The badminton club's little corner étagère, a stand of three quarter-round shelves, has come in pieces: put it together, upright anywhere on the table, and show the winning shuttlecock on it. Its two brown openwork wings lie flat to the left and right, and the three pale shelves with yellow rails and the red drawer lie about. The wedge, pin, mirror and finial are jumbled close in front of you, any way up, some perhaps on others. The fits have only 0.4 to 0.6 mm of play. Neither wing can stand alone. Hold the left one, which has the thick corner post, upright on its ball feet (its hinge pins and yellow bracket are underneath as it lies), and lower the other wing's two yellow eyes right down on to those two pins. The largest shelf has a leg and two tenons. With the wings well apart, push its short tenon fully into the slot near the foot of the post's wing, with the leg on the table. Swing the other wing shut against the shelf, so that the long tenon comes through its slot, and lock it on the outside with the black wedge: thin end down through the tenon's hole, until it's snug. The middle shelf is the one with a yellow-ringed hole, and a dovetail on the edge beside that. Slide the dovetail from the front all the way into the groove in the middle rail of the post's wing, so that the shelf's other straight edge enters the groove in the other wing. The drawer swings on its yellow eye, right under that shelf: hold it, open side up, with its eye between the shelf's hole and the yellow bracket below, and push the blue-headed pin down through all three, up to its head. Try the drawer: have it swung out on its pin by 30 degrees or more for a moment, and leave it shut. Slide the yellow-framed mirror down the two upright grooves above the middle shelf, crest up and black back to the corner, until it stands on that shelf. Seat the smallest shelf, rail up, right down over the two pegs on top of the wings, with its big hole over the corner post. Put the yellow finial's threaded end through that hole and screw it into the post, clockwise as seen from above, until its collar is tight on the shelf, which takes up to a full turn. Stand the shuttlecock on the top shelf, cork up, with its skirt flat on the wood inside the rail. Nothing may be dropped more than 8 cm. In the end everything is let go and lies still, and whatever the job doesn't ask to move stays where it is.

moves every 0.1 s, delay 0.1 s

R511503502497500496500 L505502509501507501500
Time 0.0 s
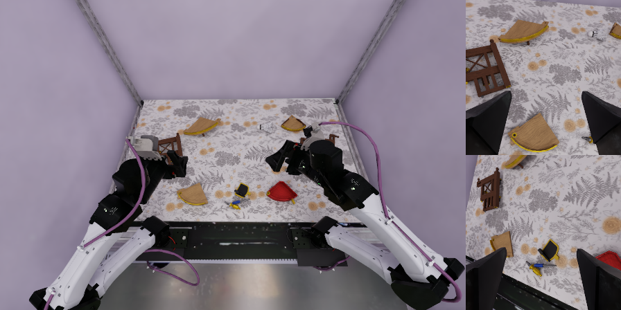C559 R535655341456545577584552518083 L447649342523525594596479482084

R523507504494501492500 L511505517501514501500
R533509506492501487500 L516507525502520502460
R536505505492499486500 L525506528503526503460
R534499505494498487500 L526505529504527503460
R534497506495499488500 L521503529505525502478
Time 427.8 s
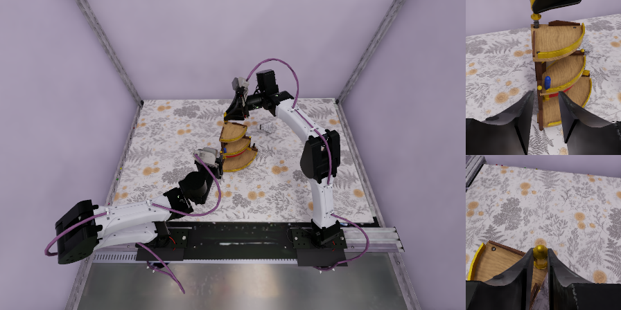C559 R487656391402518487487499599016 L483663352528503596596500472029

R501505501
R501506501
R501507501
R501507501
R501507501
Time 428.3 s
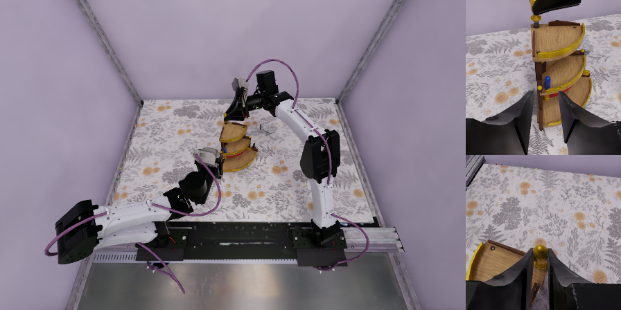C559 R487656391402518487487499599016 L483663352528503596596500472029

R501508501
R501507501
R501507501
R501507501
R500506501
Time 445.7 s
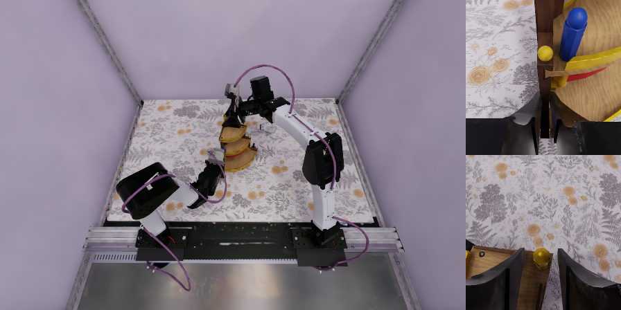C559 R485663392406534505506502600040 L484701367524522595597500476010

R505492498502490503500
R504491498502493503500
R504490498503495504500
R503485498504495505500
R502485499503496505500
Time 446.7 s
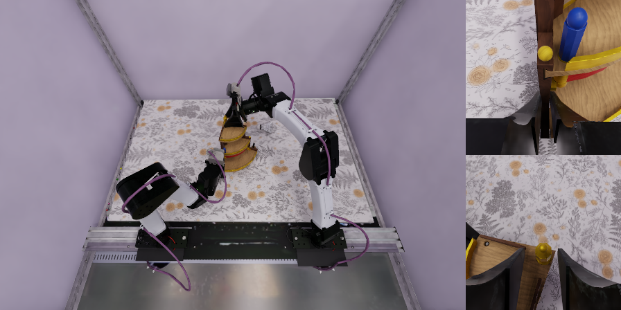C559 R486663391405532496497503600040 L484701367524522595597500476010

R499494502503500501500
R500494502
R500495502
R500495502
R500496502
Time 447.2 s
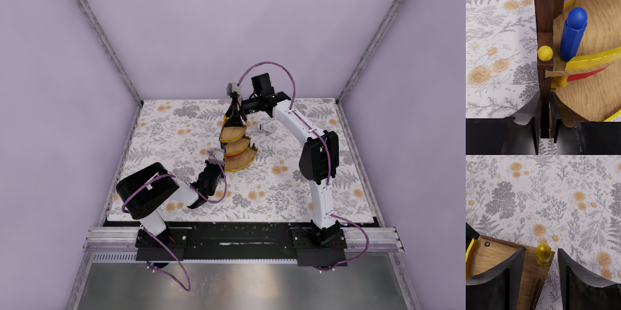C559 R486662391405531496496502600040 L484701367524522595597500476010

R500496501
R500498501
hold
hold
hold
hold
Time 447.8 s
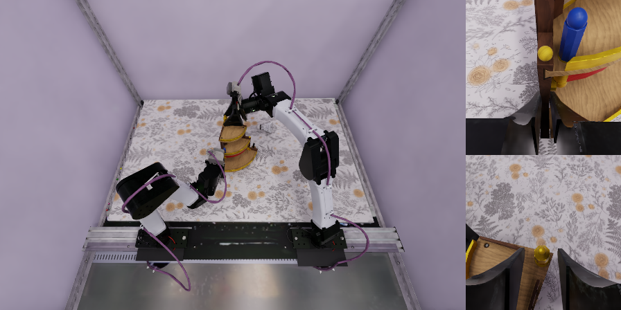C559 R486661391405531496496501600040 L484701367524522595597500476010

hold
R501500500500501500460
R501500500500501500460
R501500500500501500473
R501500499499500500485
R501500499499500500485
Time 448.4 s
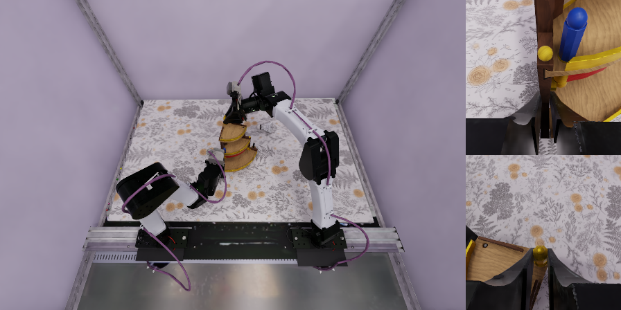C559 R486661391405531496496500600016 L484701367524522595597500476010

R501500499499500500485
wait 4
R499500500500502500490
R498499502500505500490
R497499503500508500490
R497498505500511500490
R497498505500515500490
R498499507500517500490
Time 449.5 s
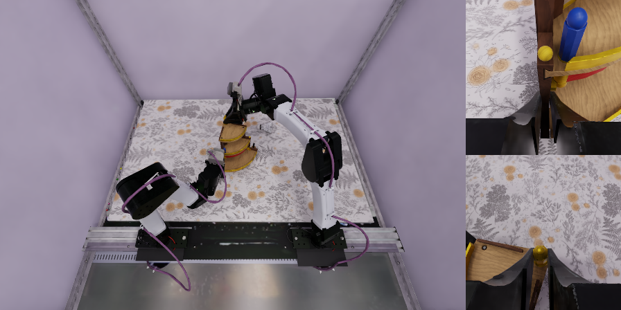C559 R486661392405530503504500600016 L484701367524522595597500476010

R498499507500520500490
R498499507500522500490
R499500507499523500490
R500501508499524500490
R501501509499525500490
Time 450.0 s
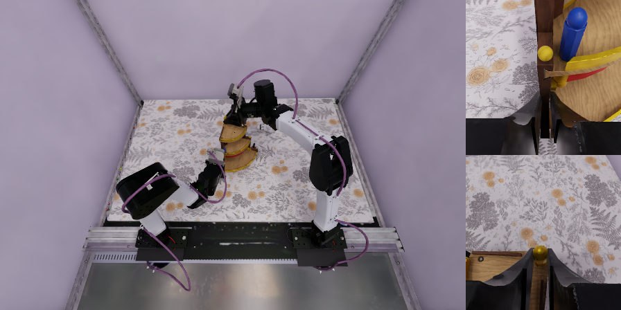C559 R487661392408530524526500597016 L484701367524522594597500475010

R501502509499525500490
R500500500500500500490
R500500500500500500490
hold
R497500499
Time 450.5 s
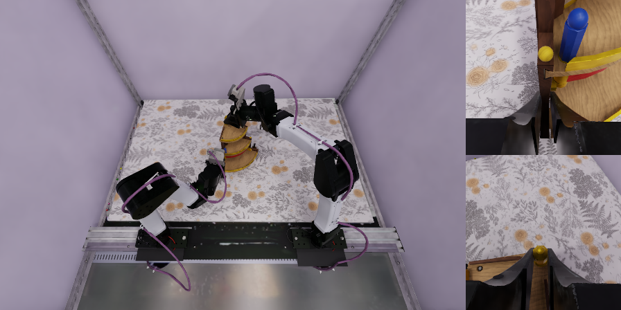C559 R487661392411530535536500593016 L484701367525522594597500475010

R497500499
R497500500500500500490
R497501502499503500490
R497501503499506500490
R498500504500510500490
R499500506500515500490
R500500500500500500490
R500500500500500500490
hold
R498500499
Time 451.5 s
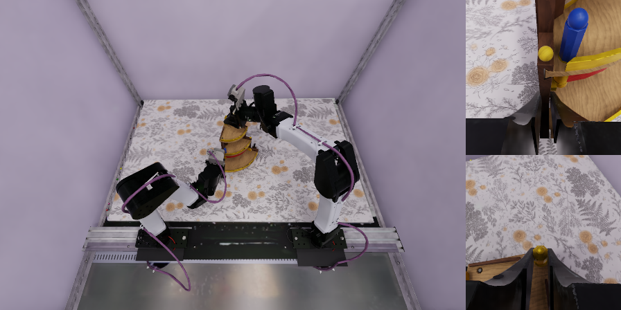C559 R487661392412530538539500592016 L484701367525522594597500475010

R498500499500499500516
R498500499500499500516
R498500499500499500515
hold
R499500502
R499500502
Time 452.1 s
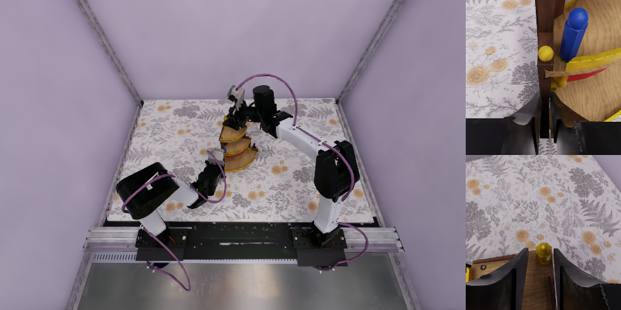C559 R487661391412530536538501593030 L484701367524522594597498475010

R499501502
R500501502
R500501503
R500501503
R500501502
R500502502
R501502502
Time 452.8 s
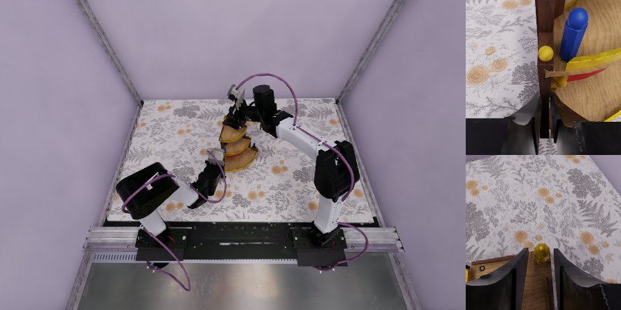C559 R487661392412530537539500592030 L484701367524522594597498475010

R500502501
hold
R499502500
hold
hold
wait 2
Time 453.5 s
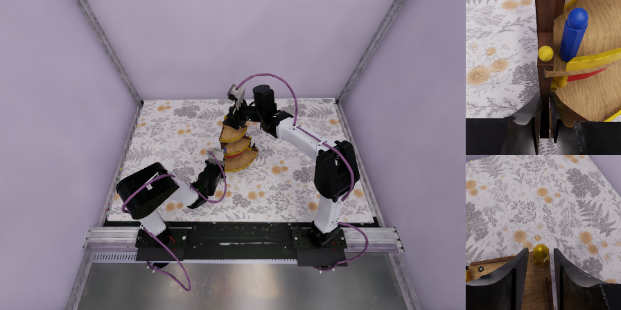C559 R487661392412530537539500592030 L484701367524522594597499475010

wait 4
R504500498
R507498497499499500500
R512496494
R515495491
R521493488
R524491484498498499500
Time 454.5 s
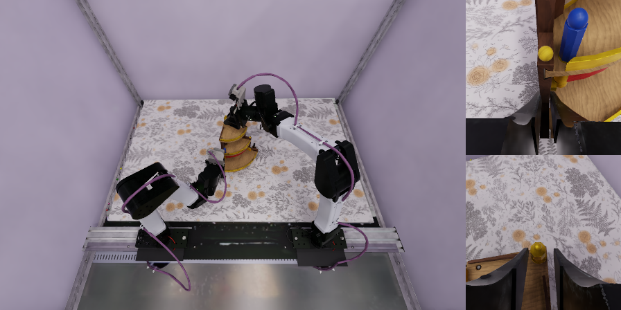C559 R489662393412531537539500592030 L484701367524522594597500475010

R526485478499497498470
R527480474499496498470
R530480467498495497480
R531482462497495496500
R534484457496494495500
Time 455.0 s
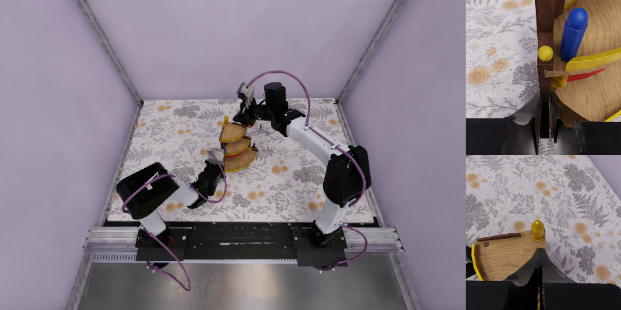C559 R498655388413532537538498592000 L484701367524522594597500475010

R535486454496494495500
R529491458495494495500
R529494457495494495500
R529497455495493495500
R527500457495493495500
